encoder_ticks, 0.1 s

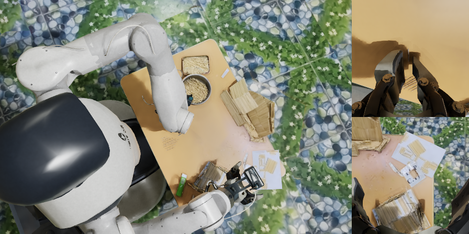R joints -99 -77 95 -126 -76 -4 66, 453 -254 169, 79 10 -60, 13 -99 0, 126. L joints 3 -87 43 -94 -139 29 33, 289 29 13, 0 1 -100, 70 -72 0, 10. Camera 227 -128 1431, 5 14 -99, 92 -38 0
916,1168,3130,609,1182,2006,2801,126,2077,1053,2538,984,468,2374,2429,10

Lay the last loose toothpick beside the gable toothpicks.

916,1168,3130,609,1182,2006,2801,126,2082,1052,2540,989,472,2373,2426,8
